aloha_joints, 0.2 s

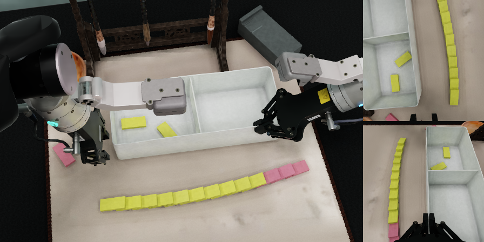R joints 68 40 -93 -54 47 -10 62, 490 -141 69, 0 76 -64, 100 0 0, 2. L joints -89 31 106 -81 -25 40 -57, 475 120 104, 6 -16 -99, -100 5 -7, 28. Camera 161 35 804, 44 -6 -90, -13 -99 0
[-1.560, 0.539, 1.857, -1.408, -0.436, 0.692, -0.987, 0.39, 1.190, 0.694, -1.615, -0.937, 0.815, -0.182, 1.089, 0.03]

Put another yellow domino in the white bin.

[-1.526, 0.634, 1.858, -1.499, -0.446, 0.653, -0.962, 0.39, 1.190, 0.694, -1.615, -0.937, 0.815, -0.182, 1.089, 0.00]
